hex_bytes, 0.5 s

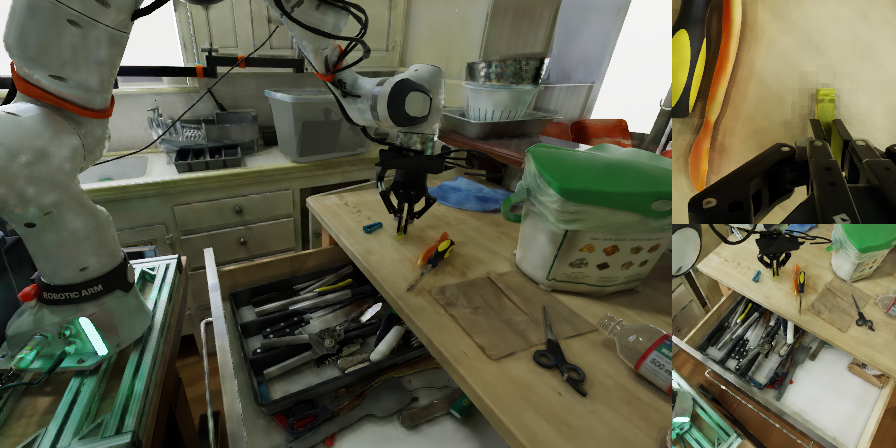R 164 354 689, -7 98 -17, -91 1 41, 12. Camera 379, 1 45 89, 100 -2 0

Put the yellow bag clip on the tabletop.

7FE804807800800800FF8
